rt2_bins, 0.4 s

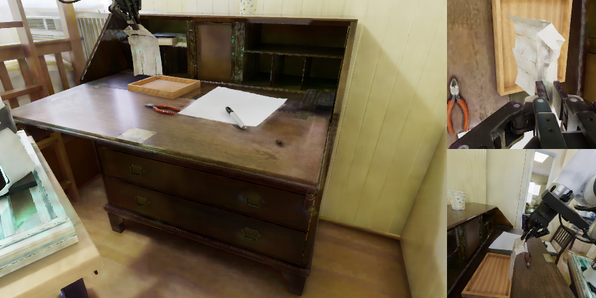R 454 232 235, 38 16 -91, 84 34 42, 9. Camera 42 -672 302, 58 67 -47, 76 -65 1

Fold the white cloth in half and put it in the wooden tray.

0 128 128 128 128 128 128 255
